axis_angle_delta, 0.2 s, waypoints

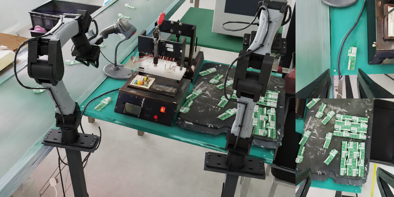R 275 -361 313, 49 -2 -87, -2 -100 1, 98. L 265 300 197, 40 -10 -91, -18 -98 3, 40. Camera -876 -176 883, 80 17 -58, 21 -98 0

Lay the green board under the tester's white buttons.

left position: -0.5 -2.4 -5.3; rotation: 0.16 0.14 -0.98 5.6; gripper: 4.0
